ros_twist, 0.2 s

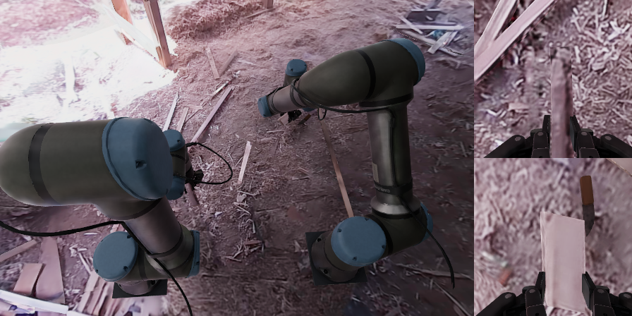R 647 -259 80, 4 -4 -100, -79 -61 -1, 45. L 285 173 140, -3 -2 -100, 33 -94 0, 26. Camera -156 0 1114, 50 -1 -87, -6 -100 -2

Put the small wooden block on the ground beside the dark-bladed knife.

right_twist: {linear: {x: -0.122, y: -0.135, z: -0.013}, angular: {x: 0.02, y: -0.08, z: -1.03}}
right_gripper: {position: 0.005}
left_twist: {linear: {x: 0.000, y: 0.000, z: 0.000}, angular: {x: 0.00, y: 0.00, z: 0.00}}
left_gripper: {position: 0.000}
